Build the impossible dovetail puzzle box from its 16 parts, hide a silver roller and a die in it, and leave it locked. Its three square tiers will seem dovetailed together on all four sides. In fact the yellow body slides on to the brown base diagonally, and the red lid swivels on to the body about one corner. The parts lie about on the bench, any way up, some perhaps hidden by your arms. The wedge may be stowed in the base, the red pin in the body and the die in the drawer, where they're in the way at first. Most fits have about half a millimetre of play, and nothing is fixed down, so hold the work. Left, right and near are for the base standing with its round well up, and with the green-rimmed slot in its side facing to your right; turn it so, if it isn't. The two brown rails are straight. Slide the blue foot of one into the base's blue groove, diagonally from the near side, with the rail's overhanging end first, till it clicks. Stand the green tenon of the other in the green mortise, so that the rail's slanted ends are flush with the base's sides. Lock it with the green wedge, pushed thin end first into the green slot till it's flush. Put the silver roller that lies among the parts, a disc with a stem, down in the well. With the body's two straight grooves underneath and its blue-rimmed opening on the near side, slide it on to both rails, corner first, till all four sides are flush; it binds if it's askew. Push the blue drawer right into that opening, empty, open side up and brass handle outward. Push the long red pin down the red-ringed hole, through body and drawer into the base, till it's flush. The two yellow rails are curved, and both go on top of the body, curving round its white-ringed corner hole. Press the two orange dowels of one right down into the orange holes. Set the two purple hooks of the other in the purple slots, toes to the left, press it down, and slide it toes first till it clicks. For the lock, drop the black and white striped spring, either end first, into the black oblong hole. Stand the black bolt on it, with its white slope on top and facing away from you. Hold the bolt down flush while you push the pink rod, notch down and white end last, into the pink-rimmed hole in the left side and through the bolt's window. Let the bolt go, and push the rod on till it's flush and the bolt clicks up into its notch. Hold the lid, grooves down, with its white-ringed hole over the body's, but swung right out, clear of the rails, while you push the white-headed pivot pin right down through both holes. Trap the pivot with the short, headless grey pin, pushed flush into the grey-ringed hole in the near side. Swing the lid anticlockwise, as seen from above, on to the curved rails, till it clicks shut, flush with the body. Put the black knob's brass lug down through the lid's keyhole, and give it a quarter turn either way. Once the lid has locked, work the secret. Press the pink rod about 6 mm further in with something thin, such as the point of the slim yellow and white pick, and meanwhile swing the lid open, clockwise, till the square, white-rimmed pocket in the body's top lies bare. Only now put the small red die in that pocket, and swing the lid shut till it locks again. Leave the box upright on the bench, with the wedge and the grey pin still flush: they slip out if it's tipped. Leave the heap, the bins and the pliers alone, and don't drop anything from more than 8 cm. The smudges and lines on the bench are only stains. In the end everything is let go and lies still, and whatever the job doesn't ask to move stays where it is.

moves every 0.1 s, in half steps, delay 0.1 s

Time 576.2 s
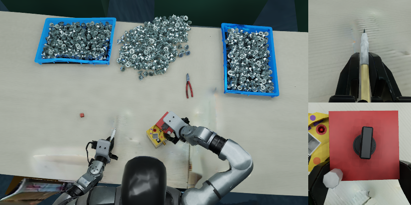C572 R518766310464586535569499572073e566706270 L455784304524546585596499474010e421740232

R502502498 L490536499
L494520497
R502502498 L496506496
L498504498
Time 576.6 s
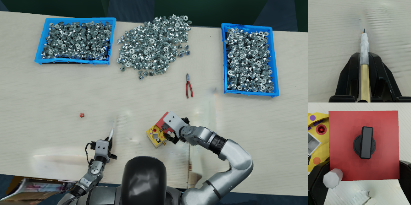C572 R518766310464586535569499572073e566706270 L453789305521546586597499477010e423744231

L498502498
L498504496
L498504496
L496502496
L496504496
L496502498
L496502498
L496504496
L496504496
L496502496
L496502498
L496502498
L496502498
L496502496
L496502496
L496502498
hold
L496502498
L496502496
L496502496
hold
L498502498500500502514
L498502498500500502514
L498502500500500502511
hold
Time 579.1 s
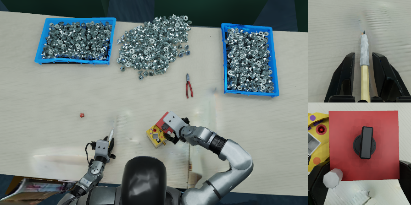C572 R518766310464586535569499572073e566706270 L454789305521546586597500476022e423743231

L498504498
L498504496
L498504496
L491492485
L483480469
L465462491500490502500
L452452524502478504500
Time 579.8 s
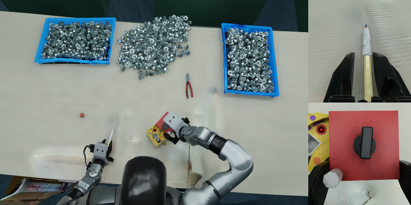C572 R518766310464586535569499572073e566706270 L451788301520548586597501476022e421741230

L440460547502468504500
L436472552500466502500
L440480547500470502500
L436490548496470500511
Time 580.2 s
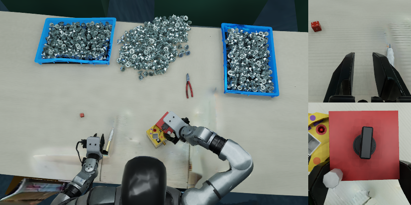C572 R518766310464586535570499572073e566706270 L442781309505546589600503492022e420738232

L434498546496468500511
L435500544496468500507
L454504526496478500500
L461510519496482498500
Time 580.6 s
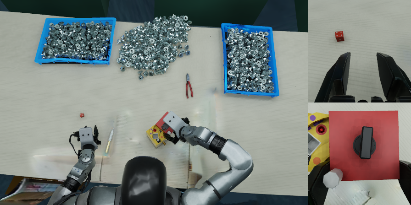C572 R518766310464586535570499572073e566706270 L433780317491547588600503509033e420740237

L463510519498484498500
L464510521498484498500
L469510517498486500500
L475508514498488498500
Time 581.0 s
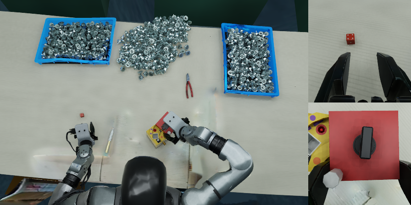C572 R518766310464586535570499572073e566706270 L428782320484548586599502517034e420742239

L479506512498490498500
L481506510498490500500
L483504509500492500500
L485504509500492500500
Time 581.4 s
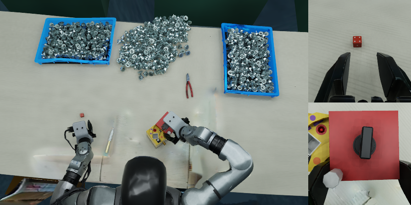C572 R518766310464586535570499572073e566706270 L425783322480549585597501522034e421744241

L485504509500492500500
L489502507
L492502503
L494500502
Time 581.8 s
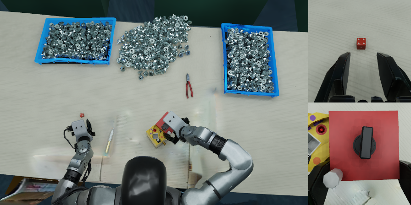C572 R518766310464586535570499572073e566706270 L423783323477549584597501526034e422745242

L496498502
L496498502
L496498502
L496498502
L496498502
L496498502
L496498502
L498496502
L498498502
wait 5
L495506514498500498500
L492512525496500496500
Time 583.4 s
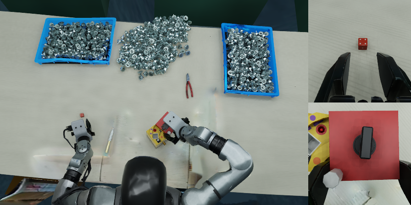C572 R518766310464586535570499572073e566706270 L423783324476549584596501526034e422745243

L490520523494500497500
L491524515492500499500
L493522513494500501500
L497518512
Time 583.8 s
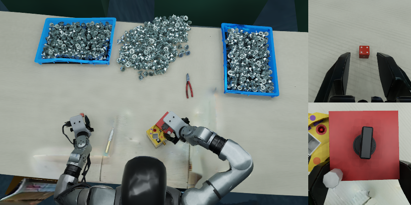C572 R518766310464586535570499572073e566706270 L421785328477551583596500527034e423746247

L497514506
L497510506
L499508508
L499510512
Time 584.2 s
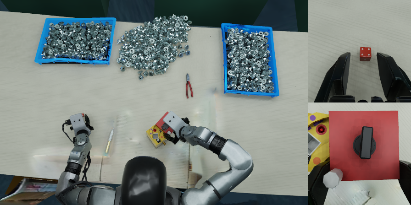C572 R518766310464586535570499572073e566706270 L420787330477552582596500527034e424747249

L499510510
L499508506
hold
hold
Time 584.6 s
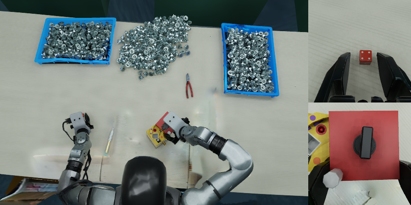C572 R518766310464586535570499572073e566706270 L420789331477552582596500527034e425747251

hold
hold
hold
hold
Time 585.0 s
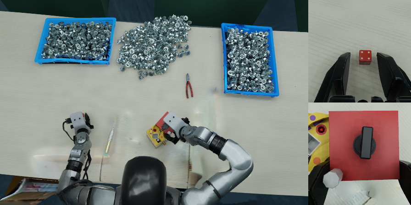C572 R518766310464586535570499572073e566706270 L420789331477552582596500527034e425747251

hold
hold
L500500500500500500466
L500500500500500500466
L500500500500500500480
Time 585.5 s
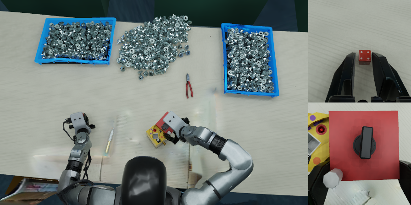C572 R518766310464586535570499572073e566706270 L420789332477552582596501527017e425747251

L500500500500500500486
L500498500500500500486
L500498500500500500486
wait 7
L500476498
L504452498
L529436490500514498490
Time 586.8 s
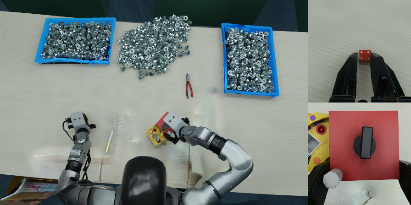C572 R518766310464586535570499572073e566706270 L420786331477552582596501526014e424746250

L555438483500530498490
L584442475502548498490
L604444471504558496490
L618448466504566496490
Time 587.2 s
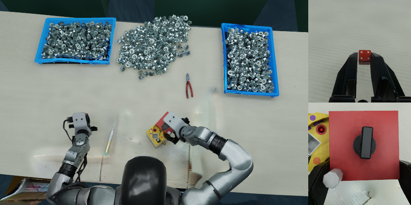C572 R518766310464586535570499572073e566706270 L429776328493552585600502507014e419739247

L621450464504568498490
L621456464506568498490
L621462462504568498490
L617466460504568498490
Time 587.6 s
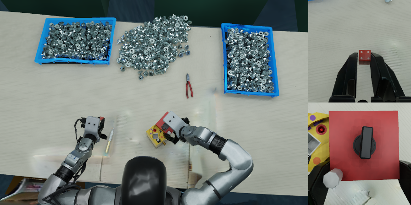C572 R518766310464586535570499572073e566706270 L450768321528551581594501467014e416731246

L617470456502570500490
L616476452502570500490
L616480450500570502490
L614490448498570502490
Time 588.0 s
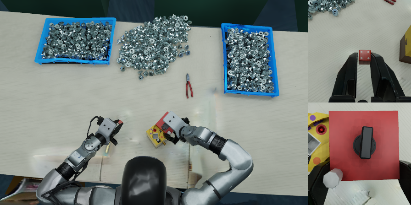C572 R518766310464586535570499572073e566706270 L471761315560547564572502431014e416729250

L614496446498570502490
L612508444496570504490
L610512447497570506490
L581524459495552506490
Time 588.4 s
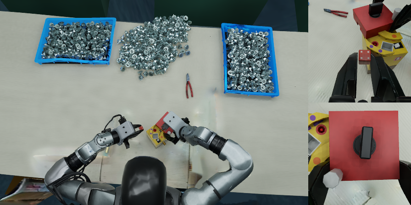C572 R518766310464586535570499572073e566706270 L492757307582545534536505407014e420733261

L552534472495534506490
L527530482496520504490
L521516490498514502490
L514508497500508500490
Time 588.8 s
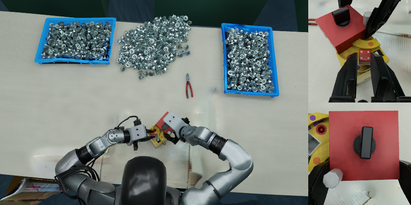C572 R518766310464586535570499572073e566706270 L501760302586548515515504401014e425737268

L510504499
L506502499
L506498501
L504498502
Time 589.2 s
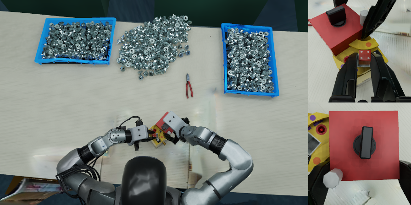C572 R518766310464586535570499572073e566706270 L503761301587548513513504401014e426738269

L504498502
hold
hold
hold
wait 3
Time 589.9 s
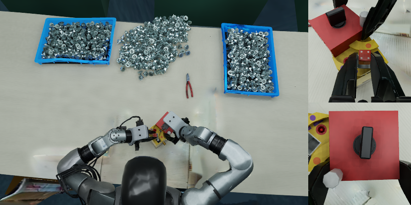C572 R518766310464586535570499572073e566706270 L503761301587548513512504401014e426738269

hold
L500504500
L502510500
L502510500
L502512500498502498490
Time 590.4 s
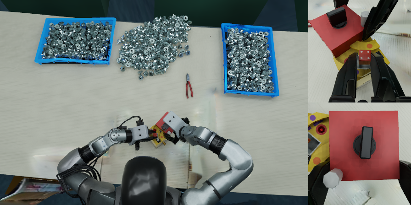C572 R518766310464586535570499572073e566706270 L503762302587548513512505401014e427738269

L500512500
L500512500
L500508498
L500504498
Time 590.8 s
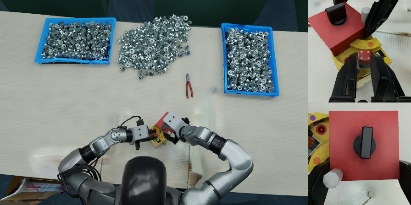C572 R518766310464586535570499572073e566706270 L503763302587547512512504401014e427739269

L500502496
hold
hold
hold
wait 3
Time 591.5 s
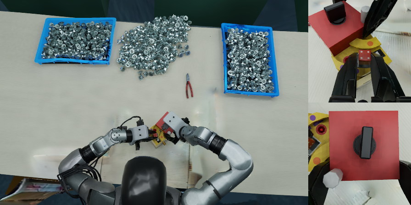C572 R518766310464586535570499572073e566706270 L503764302587547512512504401014e427740269

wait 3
L498504502
L500506502
L500510502
L500510500
L500508500
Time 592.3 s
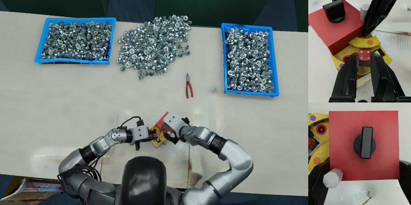C572 R518766310464586535570499572073e566706270 L504764302588547512512504401014e427740269

L500508500
L498508500
L498508500
L498508500
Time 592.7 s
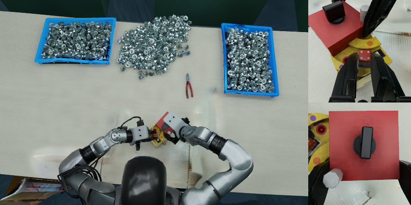C572 R518766310464586535570499572073e566706270 L504764302588546512511504401014e427740268

L498508500
L498508500
L498508500
L500500500500500500490
hold
hold
hold
L498500500
L498498500
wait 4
L498498500500500500514
L498498500500500500506
hold
hold
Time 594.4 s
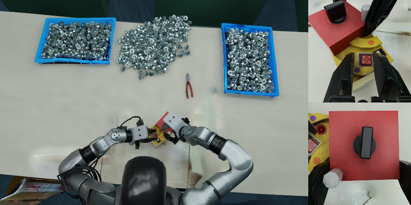C572 R518766310464586535570499572073e566706270 L503764302588546512511505401022e427740268

hold
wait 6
L500476500
L500452498
L494434495505488488500
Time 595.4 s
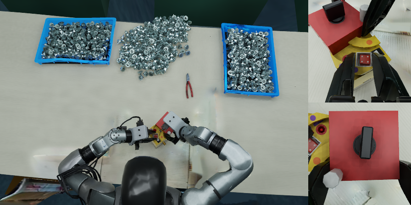C572 R518766310464586535570499572073e566706270 L503763302588547511511504401020e426739268

L487432489506474477500
L479466484509460465500
L476488482514452457500
L477526486518450456540
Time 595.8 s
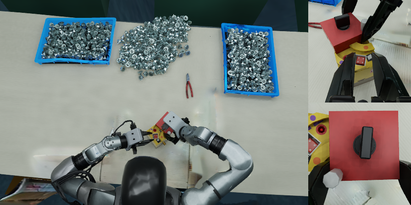C572 R518766310464586535570499572073e566706270 L499758298589537527529500404020e422739259

L477544494525452460540
L484558495522466470540
L487568491517478483528
L493552491511490491516
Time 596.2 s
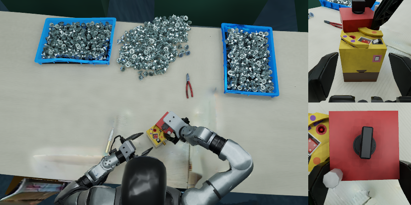C572 R518766310464586535570499572073e566706270 L495767297583514554555499416070e424748241

L497542486505494494505
L501526488
L505516488
L505508490
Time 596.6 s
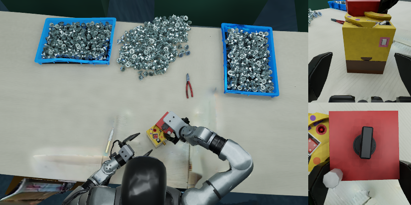C572 R518766310464586535570499572073e566706270 L493774297580510559560500420081e428752238

L507502489
L507502489
L507500489
L507500491
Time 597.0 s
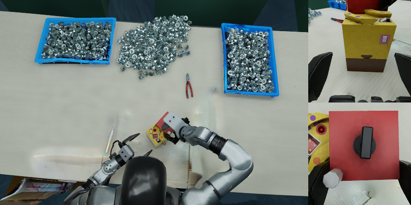C572 R518766310464586535570499572073e566706270 L493774297580510559559500420081e428752238

L507500491
L507500491
L507500491
L507500491
L507500491
L505500494
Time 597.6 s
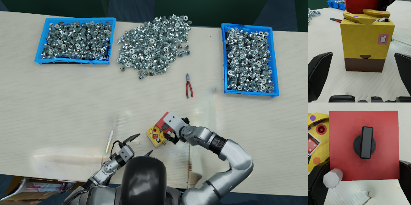C572 R518766310464586535570499572073e566706270 L493774297580510559559500419081e429752238

L504500496
hold
hold
L515500509502500498500
L526500518504498498500
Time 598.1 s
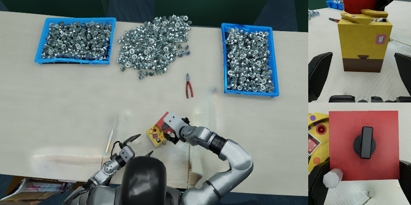C572 R518766310464586535570499572073e566706270 L494774296581509558559500419081e429752238

L524502518
L513508509
L508506505
L513504509
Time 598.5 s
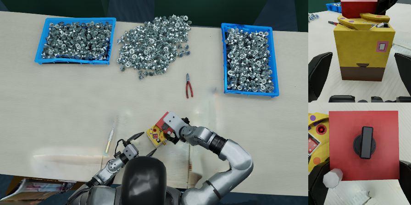C572 R518766310464586535570499572073e566706270 L498774299581507559559500419081e432755239

L515504511
L515504511
L513504509
L513504509
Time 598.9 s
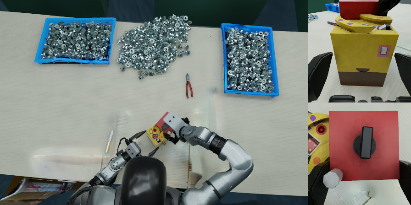C572 R518766310464586535570499572073e566706270 L500774300581507559559500419081e433756241

L513504509
L513504509
L511504509
L506502505
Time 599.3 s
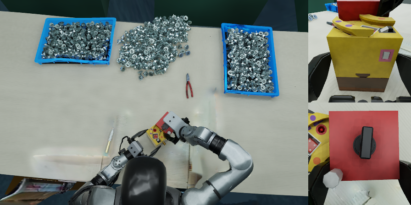C572 R518766310464586535570499572073e566706270 L502775302581507559559500419081e435757242

L502502502
hold
hold
L502500502502500500495
L502500502502500500495
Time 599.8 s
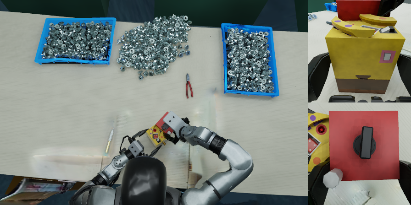C572 R518766310464586535570499572073e566706270 L503775302581508559559500419079e435757243

L500500502502500500495
L500496500502500498495
L500496502500500498495
L502496502500500500495
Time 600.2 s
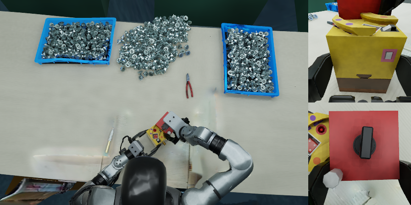C572 R518766310464586535570499572073e566706270 L502775302580507559560501420073e435758243

L502498500500502500495
L502498500500502500495
L502498500502502498495
L502498500502502500508
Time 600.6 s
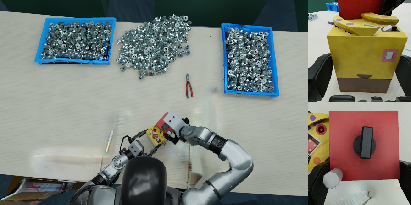C572 R518766310464586535570499572073e566706270 L502775302580507559560501420072e435758243

hold
L502496500
hold
hold
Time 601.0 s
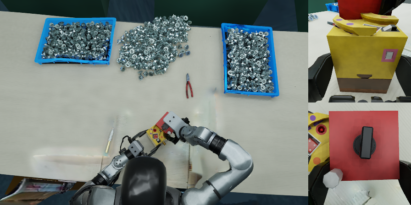C572 R518766310464586535570499572073e566706270 L502775302580507559559501420072e435758243

hold
hold
hold
hold
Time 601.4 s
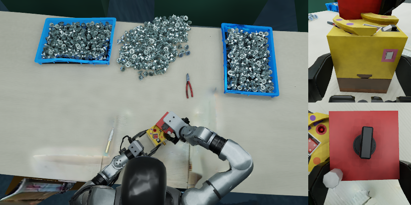C572 R518766310464586535569499572073e566706270 L502775302580507559559501419072e435758243

R496498502502482500490
R492498503500466500490
R488498503502454500490
R486498505502452500490
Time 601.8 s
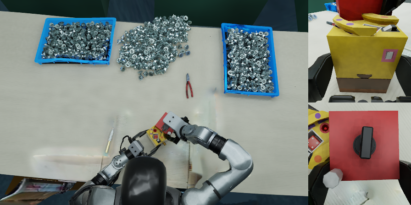C572 R518766310460586531561500579073e565706270 L502775302581508559559501419072e435757243

R486498503502452500490
R486498503502450500490
R486498501502450500490
R484498499502450500490
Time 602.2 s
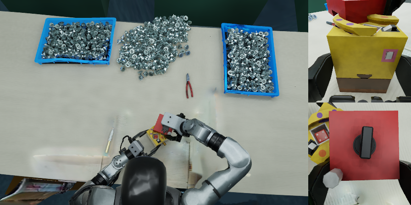C572 R516766310453586519537500593073e564706272 L502775302581508559559501419072e435757243

R486498499502450500490
R486498497502450500490
R486498495502450500490
R486498495502450500490
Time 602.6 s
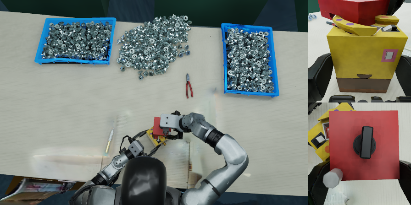C572 R513766310449586505509500600073e562707274 L502775302581508559559501419072e435757243

R485498493502448500490
R485498493500448500490
R487498493502448500490
R487496491502448502490
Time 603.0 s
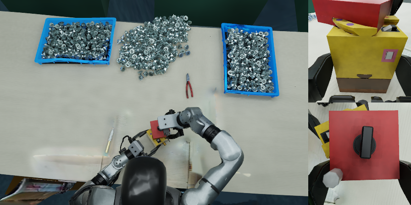C572 R511766309450586490481500598073e559709277 L502775302581508559559501419072e435757243

R487496489502448502490
R489496489500448502490
R491498489500448502490
R491496489500450502490
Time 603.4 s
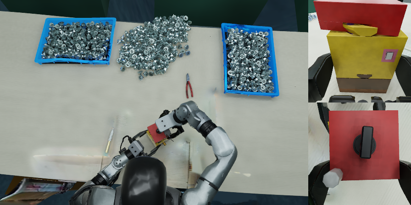C572 R510766308454586476454500589073e555711280 L502775302581508559559501419072e435757243

R493496491502466502490
R496496494502482502490
R496496494502490502490
R498496496500492502490
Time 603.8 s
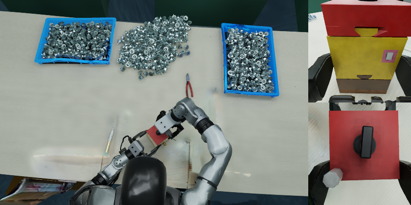C572 R509766307458586470441500581073e552713282 L503775302581507558558501419072e435758243

R498498496500492502490
R496498496500494502490
R496496494500494502490
R496496494500494502490
